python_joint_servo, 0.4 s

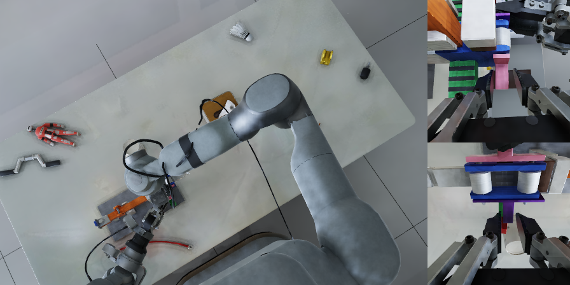R joints 12 80 -80 88 -31 1 -68, 420 62 129, 24 1 -97, -3 100 0, 22. L joints 28 -44 82 -76 -142 -6 62, 340 51 128, 53 -85 -2, 4 0 100, 26. Camera 143 0 1365, 21 -12 -97, -48 -88 0
right.servo_j([0.204, 1.397, -1.392, 1.537, -0.541, 0.023, -1.191])
right.gripper.move(0.022)
left.servo_j([0.493, -0.771, 1.438, -1.331, -2.472, -0.112, 1.084])
left.gripper.move(0.026)

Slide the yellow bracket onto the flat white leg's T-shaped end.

right.servo_j([0.271, 1.346, -1.366, 1.647, -0.500, 0.045, -1.249])
right.gripper.move(0.026)
left.servo_j([0.487, -0.682, 1.462, -1.368, -2.424, -0.103, 1.126])
left.gripper.move(0.028)
